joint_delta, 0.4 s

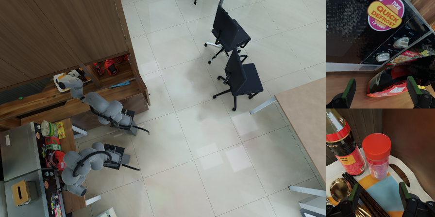R joints -32 -36 7 -136 -48 122 80, 361 -538 515, 7 -79 -60, -100 -9 0, 74. L joints 18 -2 49 -156 -96 117 111, 350 519 186, 93 -10 -34, 16 -73 66, 91. Camera -619 173 2121, 6 -29 -95, -98 -21 0

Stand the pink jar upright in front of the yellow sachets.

R486551462534473536491484
